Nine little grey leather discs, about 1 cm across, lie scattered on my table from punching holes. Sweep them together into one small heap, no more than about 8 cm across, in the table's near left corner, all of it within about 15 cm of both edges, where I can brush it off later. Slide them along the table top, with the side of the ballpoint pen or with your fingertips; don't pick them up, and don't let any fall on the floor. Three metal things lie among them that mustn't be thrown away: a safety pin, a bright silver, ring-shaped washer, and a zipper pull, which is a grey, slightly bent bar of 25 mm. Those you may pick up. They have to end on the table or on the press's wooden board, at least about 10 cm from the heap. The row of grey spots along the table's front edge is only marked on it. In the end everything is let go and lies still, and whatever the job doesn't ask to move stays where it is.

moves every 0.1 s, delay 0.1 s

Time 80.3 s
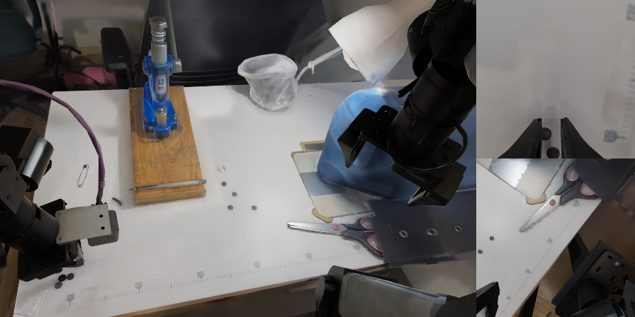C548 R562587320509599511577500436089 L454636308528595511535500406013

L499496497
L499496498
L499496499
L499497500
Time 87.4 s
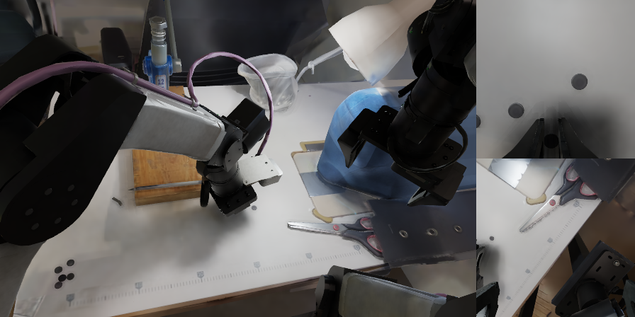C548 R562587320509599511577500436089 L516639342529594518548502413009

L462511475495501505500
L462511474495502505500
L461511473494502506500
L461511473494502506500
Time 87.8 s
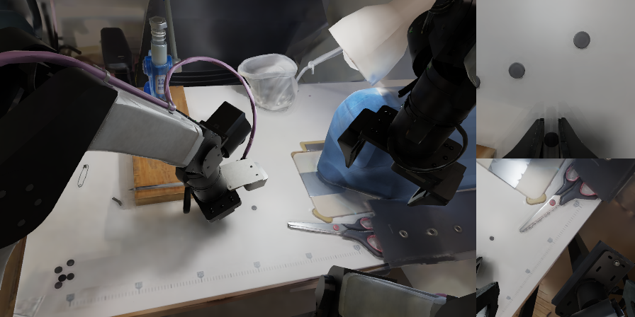C548 R562587320509599511577500436089 L510639338531593519548502412009

L461511472494501506500
L460511472494501506500
L460511471494501506500
L461511472494502506500
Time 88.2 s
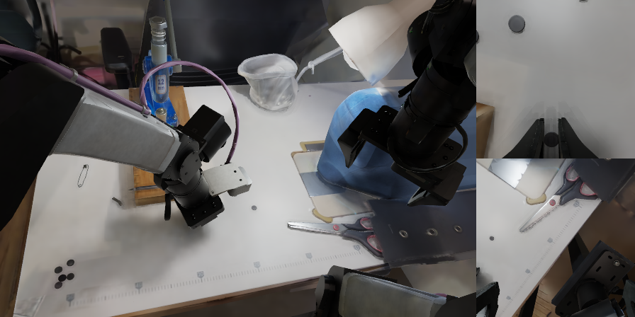C548 R562587320509599511577500436089 L503639335531593519549501413009

L461510471494502506500
L461511471494502507500
L461510470494502507500
L461510470495502507500
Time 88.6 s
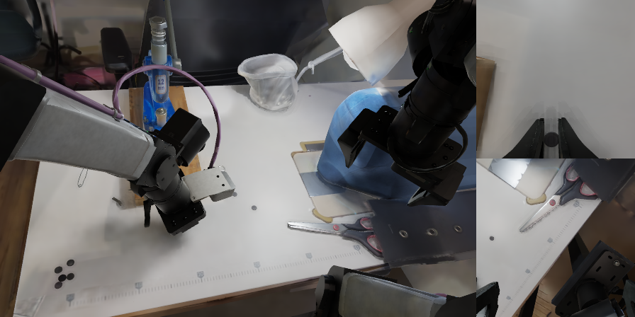C548 R562587320509599511577500436089 L495639331531593519548501412009

L461510470495501506500
L461510470494501506500
L462510471494501506500
L463510470494502506500
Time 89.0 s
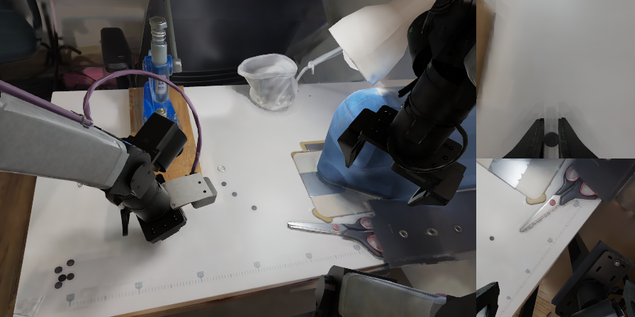C548 R562587320509599511577500436089 L488639328531593519549502413009

L463510469494502506500
L463510468494502506500
L463510468494502506500
L464510468494502506500
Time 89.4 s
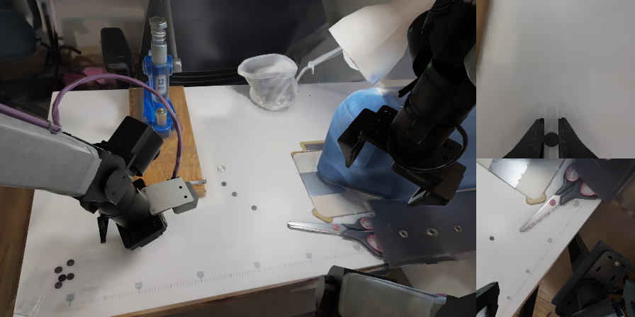C548 R562587320509599511577500436089 L480639324530593520549502413009

L464510468493502506500
L465510467493502505500
L465510466493502505500
L465510465493503505500
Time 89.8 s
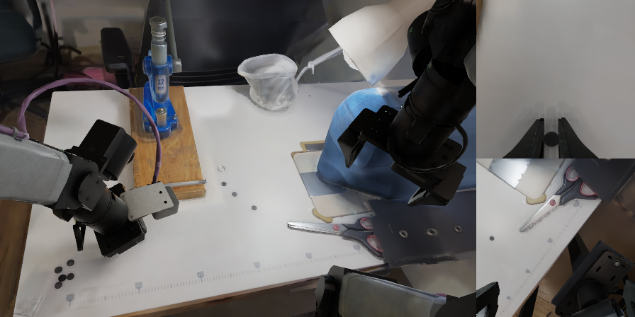C548 R562587320509599511577500436089 L472639321530593520550503413009

L466510465493503505500
L467510465493503505500
L468510464493503505500
L469510463492503505500
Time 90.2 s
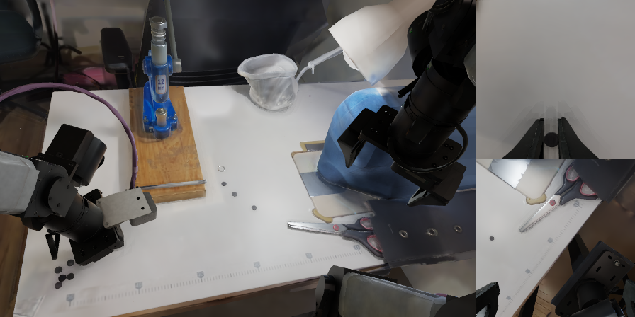C548 R562587320509599511577500436089 L464639318530593521550504413009

L470510463492503504500
L470510463492503504500
L471510462492503504500
L474510463492504504500
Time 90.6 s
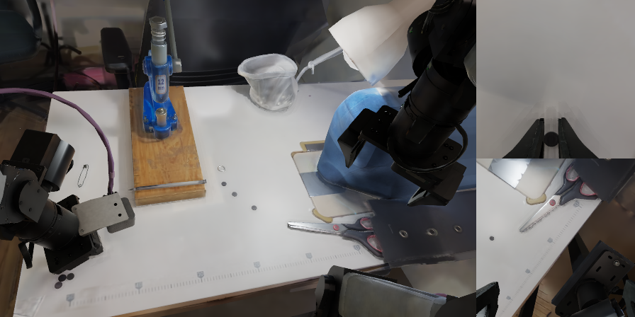C548 R562587320509599511577500436089 L456639314529593522550504414009

L478510465492504504500
L486509469491504504500
L491509471491503503500
L494503472491503503500
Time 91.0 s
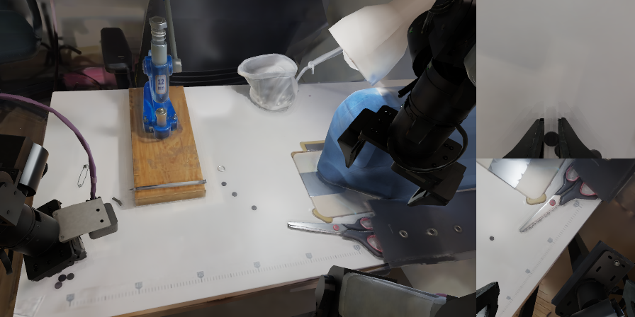C548 R562587320509599511577500436089 L453639312529593521548505413009

L494497472491502503500
L500490477491501503504
L507482486494501501500
L508483493496501500500
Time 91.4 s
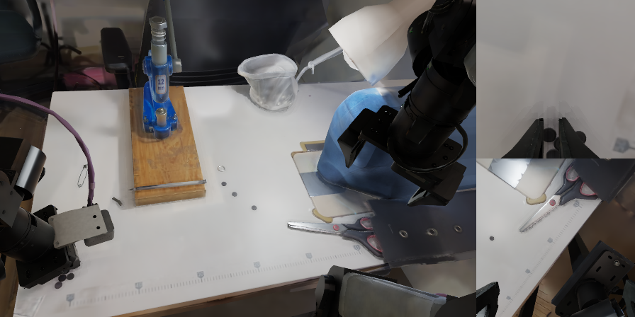C548 R562587320509599511577500436089 L452638308525596515548501412012

L505487496
L502494493
L501497492
L501496494
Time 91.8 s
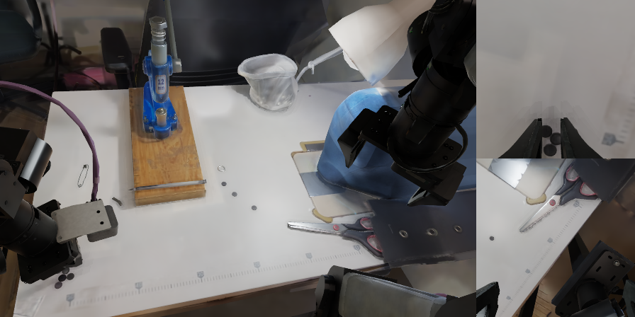C548 R562587320509599511577500436089 L453636308525596514547500412012

L501496496
L501497497
L501498498
hold
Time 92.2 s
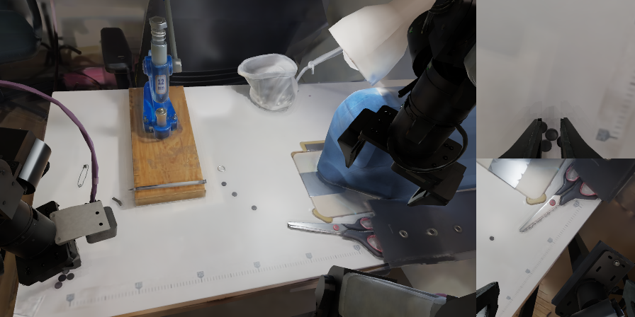C548 R562587320509599511577500436089 L453635307525596513548500412012

hold
hold
hold
L512496508501499500496
L524493516501497500500
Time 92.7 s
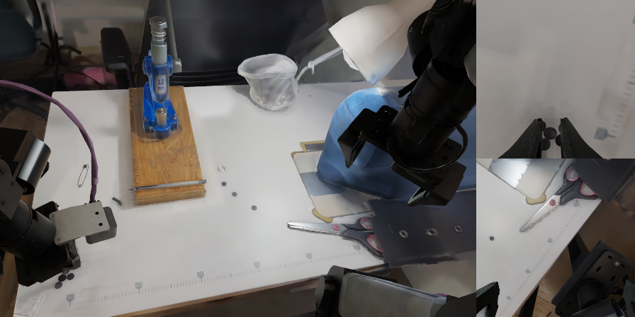C548 R562587320509599511577500436089 L453635307526596513548499412011

L533492524501496500500
L534495529500494500500
L532499529499493501500
L522501523500493501500
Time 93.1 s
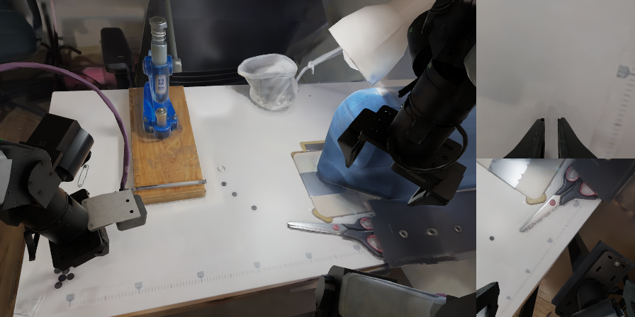C548 R562587320509599511577500436089 L466632313527596512547498412009

L522501524501493501500
L525501525501493502500
L531501530501494502500
L525501525502495501500
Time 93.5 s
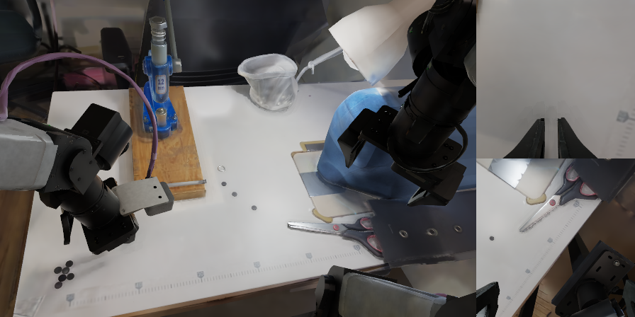C548 R562587320509599511577500436089 L475631319526596513549498413009

L524502526502494501500
L525503525501494502500
L532504529500495502500
L525503523501496502500
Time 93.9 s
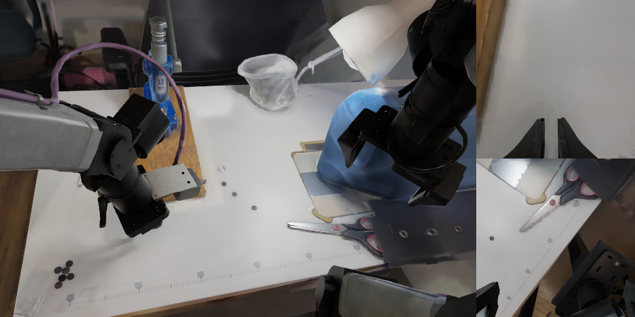C548 R562587320509599511577500436089 L485631327526595515552499414009

L523504522500495502500
L524506522500494502500
L531506527500495502500
L524507521500496502500
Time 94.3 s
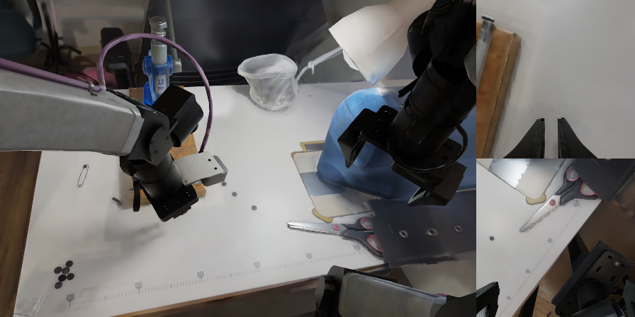C548 R562587320509599511577500436089 L495630334526595516554499416009

L523507520499496503500
L524508521499495503500
L528509524499495503500
L523509519499496503500
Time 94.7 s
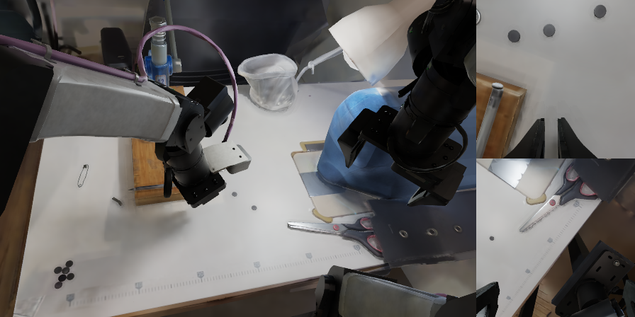C548 R562587320509599511577500436089 L506630341526595517556499417009

L517510515499496503500
L512511513499496504500
L511512513499497504500
L510513511499497504500
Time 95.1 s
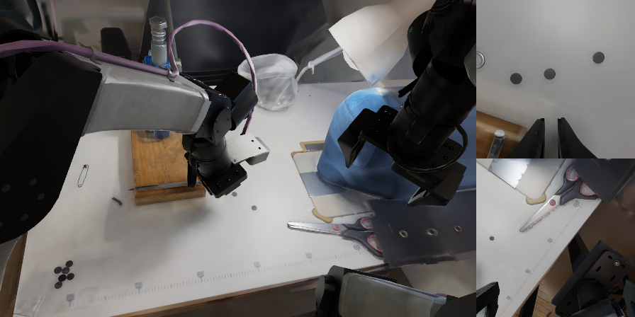C548 R562587320509599511577500436089 L512630345526595517558499419009

L508513509499498503500
L506512508500498503500
L505511507500498503500
L505511508500498503500
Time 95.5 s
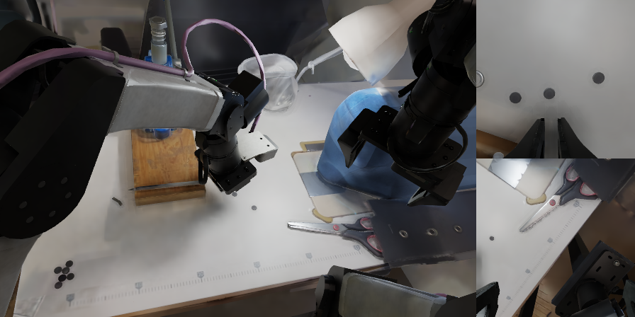C548 R562587320509599511577500436089 L515630347525595517559499419009

L505511508500499503500
L505512508500499503500
L502513506500499503500
L499512504500499503500
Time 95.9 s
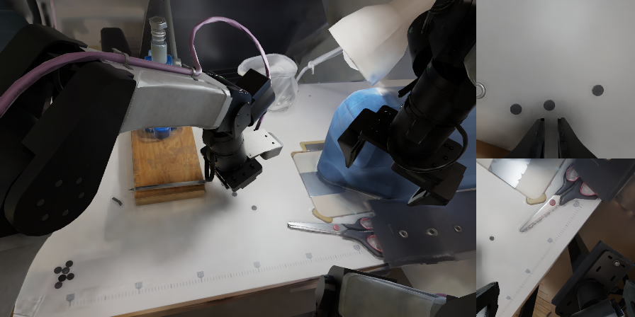C548 R562587320509599511577500436089 L518630349525595517559499420009

L498512503500499503500
L498511503500499503500
L498511503
L498511504
L499510503
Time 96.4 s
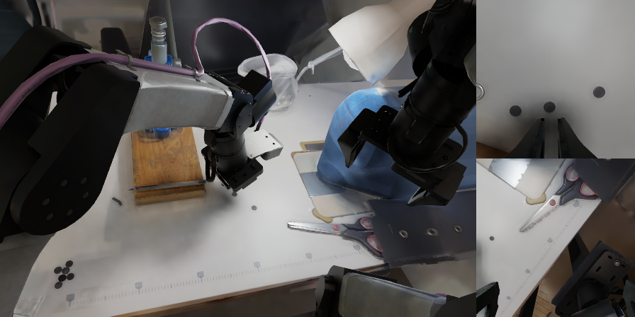C548 R562587320509599511577500436089 L517632349523596517560499420009

L500506503
L500501502
L501498502
L502498502
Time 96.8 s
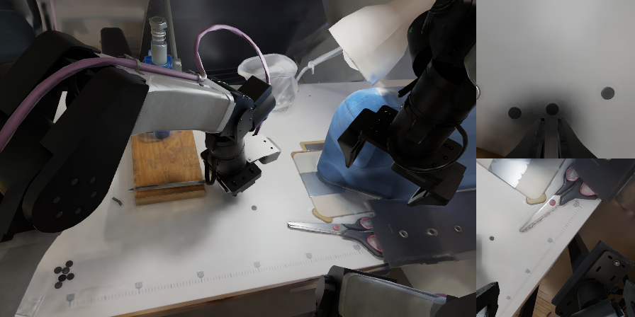C548 R562587320509599511577500436089 L517634349521596517560500420009

L502498501
L501498501
hold
hold
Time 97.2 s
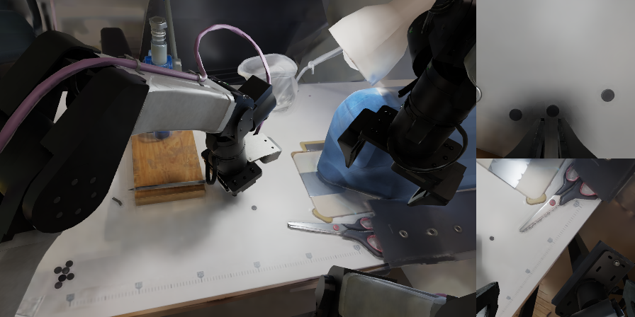C548 R562587320509599511577500436089 L517634349522596517560501420009

hold
L508503505
L515506510
L517513511
L511521506
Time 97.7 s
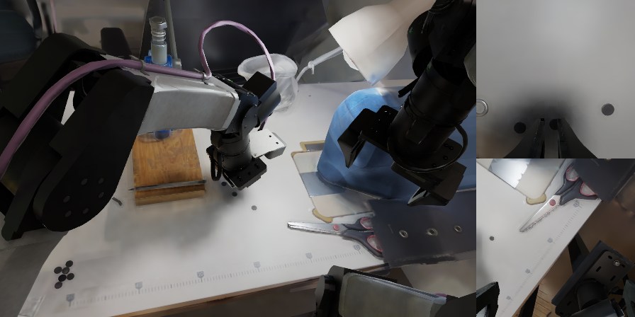C548 R562587320509599511577500436089 L522633354524595520560501420009

L502523499497500502500
L499520498498500502500
L499513499
L499511499
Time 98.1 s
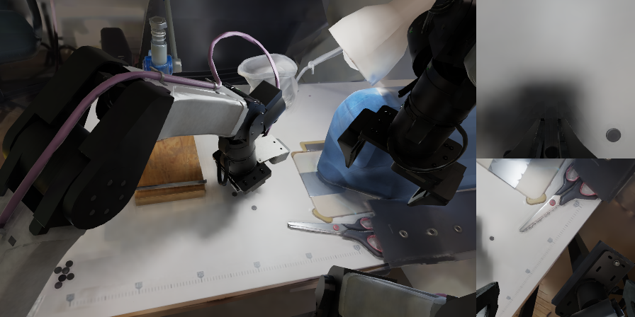C548 R562587320509599511577500436089 L523638354523596518560501420009

L498512498
L497512497
L496512495497500502500
L496512495497500502500
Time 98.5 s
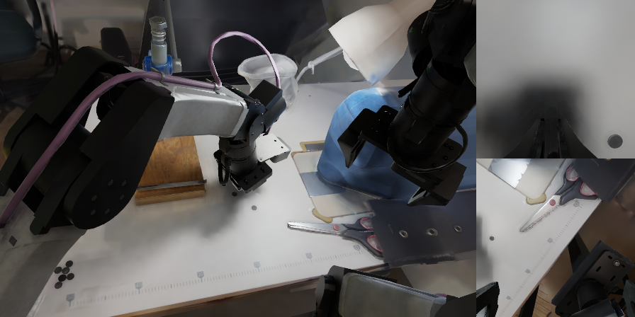C548 R562587320509599511577500436089 L523638354524595519560501420009

L494511493498500502500
L492509492
L488507489
L483507486
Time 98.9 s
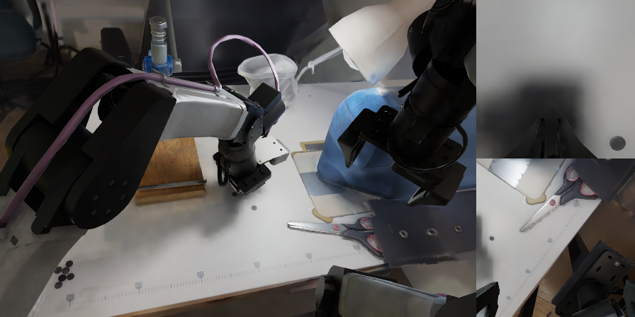C548 R562587320509599511577500436089 L523639354524595520560501420009

L477508481497500502500
L472509476496500503500
L468510471495501504500
L465510471494502505500
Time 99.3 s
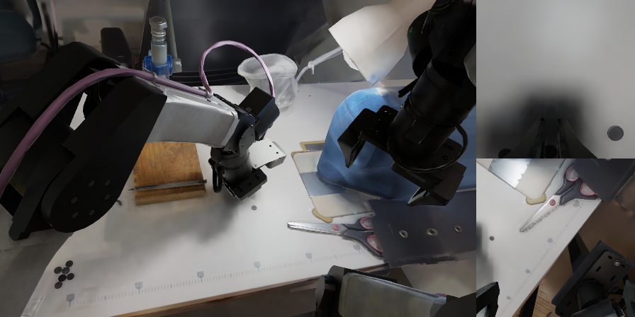C548 R562587320509599511577500436089 L520639351527594523560502420009

L463511472494502505500
L463512472494503505500
L462511470494503505500
L462511469494503506500
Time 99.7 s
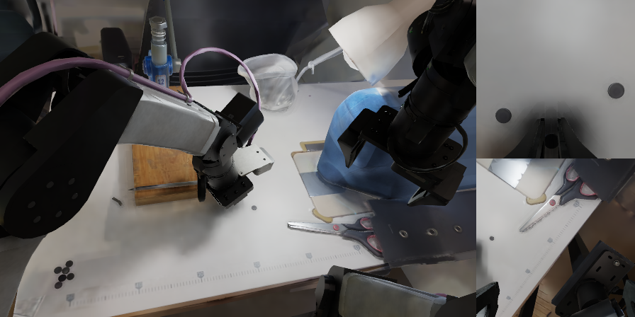C548 R562587320509599511577500436089 L514639346528593523559502419009

L461511469493503506500
L462511469493503506500
L461511469493503506500
L461511468494503506500
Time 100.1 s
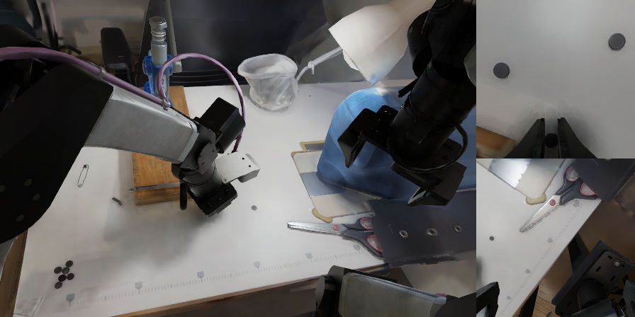C548 R562587320509599511577500436089 L507639341529593522558501419009

L461511468494503506500
L461511468494503506500
L461510469493503506500
L461510468493503506500
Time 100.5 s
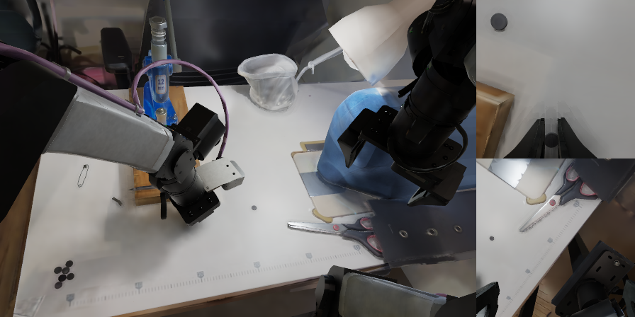C548 R562587320509599511577500436089 L499639336529593522557502418009

L461510468493503506500
L461510467494503506500
L461510467494503506500
L462510467494503506500
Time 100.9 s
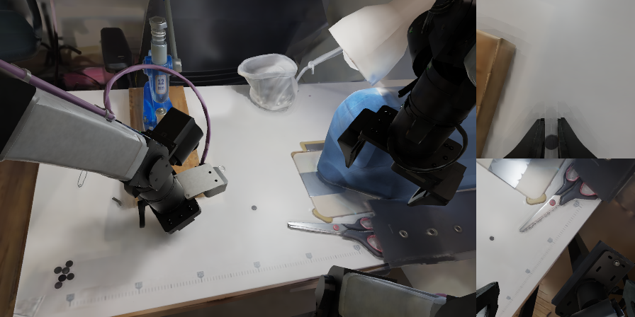C548 R562587320509599511577500436089 L492639332529593522556502417009

L462510468494504506500
L463510468494504506500
L462510467493504506500
L462510467493503506500
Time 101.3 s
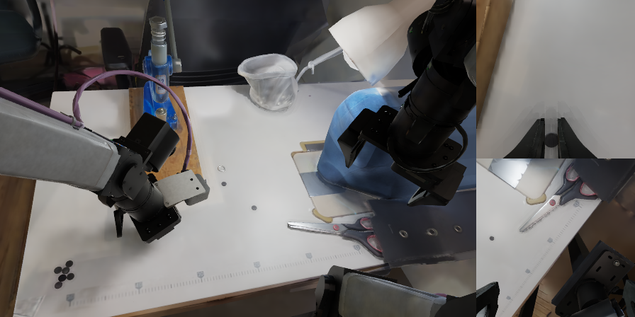C548 R562587320509599511577500436089 L485639328530593522554502416009

L462510466493503506500
L463510465493503506500
L463509465493504506500
L464509465493504506500
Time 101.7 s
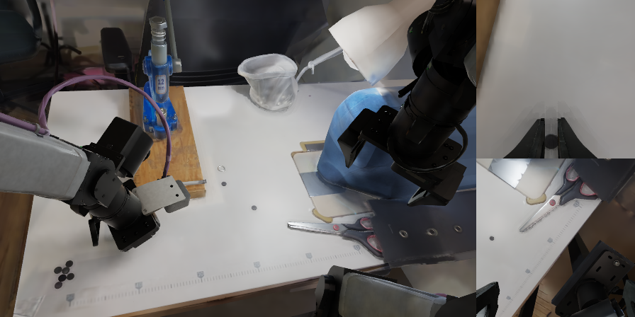C548 R562587320509599511577500436089 L477639324530593521554502416009

L464509465493504506500
L465509464493504505500
L466509464493504505500
L466509464493504505500
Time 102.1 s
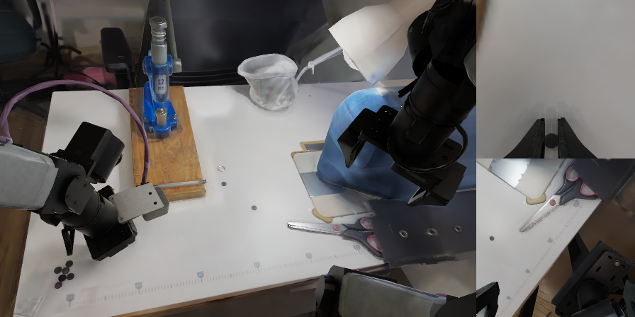C548 R562587320509599511577500436089 L468639319529593521553503415009

L467509464493505505500
L468509464493505505500
L468509463493505504500
L469509463492505504500
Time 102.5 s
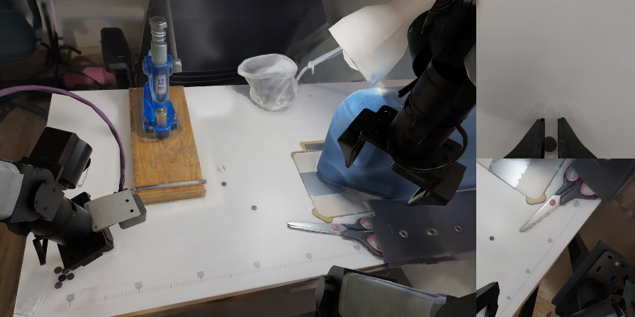C548 R562587320509599511577500436089 L460639316529593522552504414009

L473509464492505504500
L478509466492505504500
L485509469492504504500
L490509472492503503500
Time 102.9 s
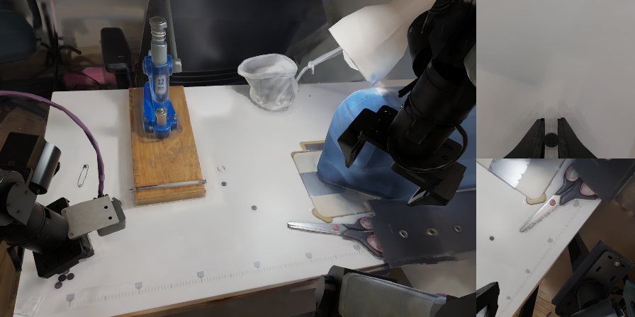C548 R562587320509599511577500436089 L454639313529593522550505414009

L493503474492503503500
L493497474492502503500
L499489477492501503505
L506482486494501502505
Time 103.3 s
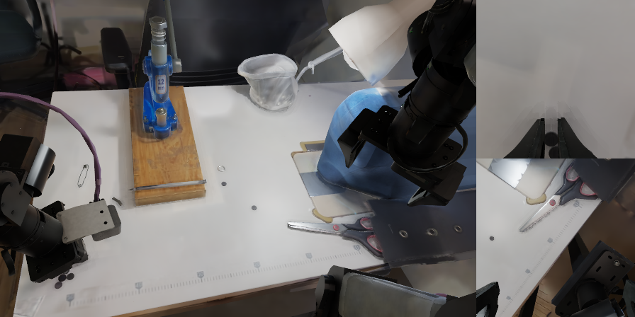C548 R562587320509599511577500436089 L453639309526595517549503413010

L507483493496500501500
L505487497
L500492497
L500494495
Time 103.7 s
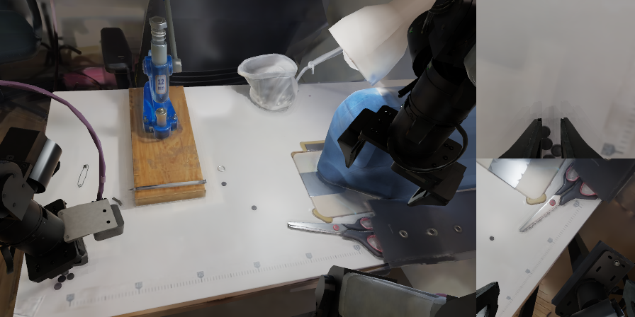C548 R562587320509599511577500436089 L454636308525596514549501413013

L500494497
L500494499
L501495500
L501496500
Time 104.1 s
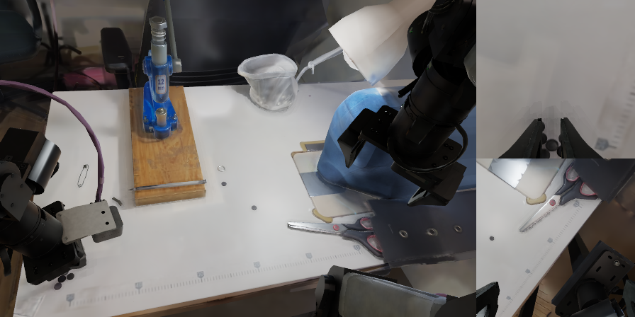C548 R562587320509599511577500436089 L454635308525596514549500413013

L501498501
hold
hold
hold
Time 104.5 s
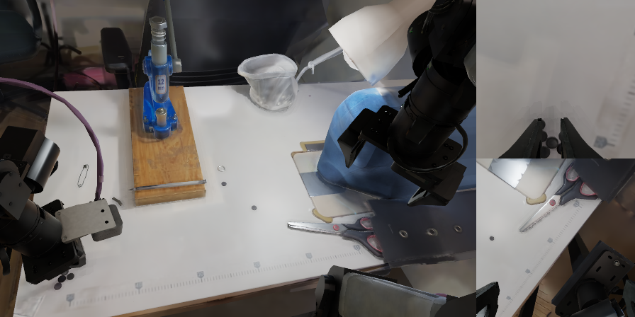C548 R562587320509599511577500436089 L454635308525596514549500413013

hold
L514496507500501499496
L527493513
L537493518
L538497519
L536501520499497501500
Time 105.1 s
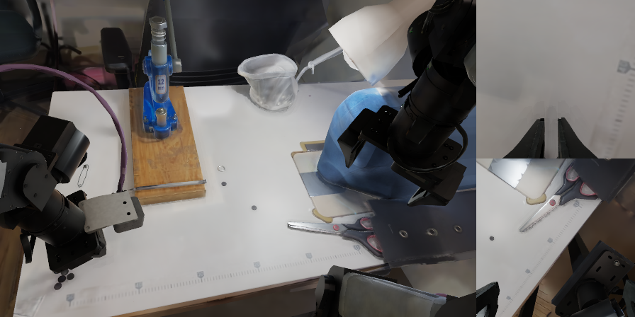C548 R562587320509599511577500436089 L465632312527595513545500411009

L526502517499496501500
L526502518500496501500
L529502519501496502500
L535502522501497502500
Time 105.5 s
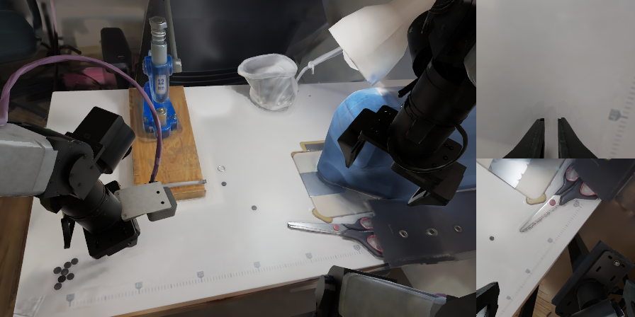C548 R562587320509599511577500436089 L476631317527596512546499411009

L529502519501497501500
L527503520501496501500
L529504520500497502500
L535504522500498502500
